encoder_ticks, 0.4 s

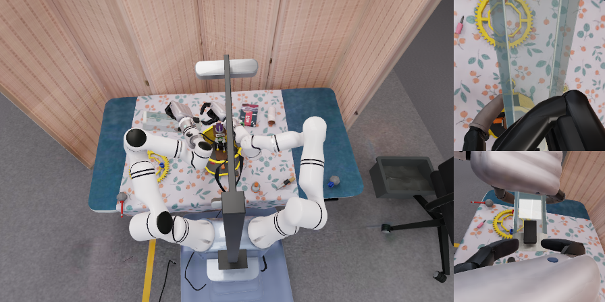R joints 84 -71 44 -109 17 65 -36, 465 92 355, 3 88 -47, 99 4 15, 29, tips -8 97 120, -22 121 148, -26 82 95, -39 82 75, -57 86 66. L joints -94 -65 -40 -113 -40 106 106, 461 204 342, 14 21 -97, 99 4 15, 62, tips 20 86 126, 36 144 142, 39 81 90, 54 82 79, 65 87 60. Camera -183 14 1245, 48 -2 -88, -6 -100 -2
3006,1239,2544,811,2244,2784,1641,29,-8,97,120,-22,121,148,-26,82,95,-39,82,75,-57,86,66,983,1308,1590,767,1599,3253,3254,62,20,86,126,36,144,142,39,81,90,54,82,79,65,87,60

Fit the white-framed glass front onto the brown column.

3028,1206,2542,841,2237,2793,1643,35,-8,97,120,-22,121,148,-26,82,95,-39,82,75,-57,86,66,983,1308,1590,767,1598,3253,3254,52,20,85,126,36,143,142,39,81,90,54,82,79,65,87,60
